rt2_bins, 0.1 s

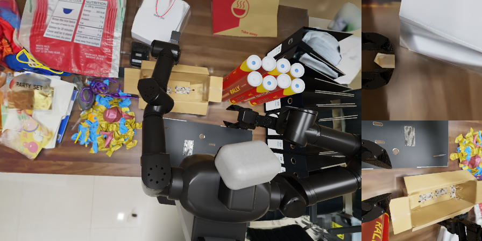R 293 -80 262, 14 45 -88, 99 -7 13, 55. L 612 228 15, 27 -5 -96, -6 -100 3, 28. Camera 150 249 1158, 9 -12 -99, 15 -98 13

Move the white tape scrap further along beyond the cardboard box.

0 128 128 128 128 128 128 103 128 127 127 126 129 129 201
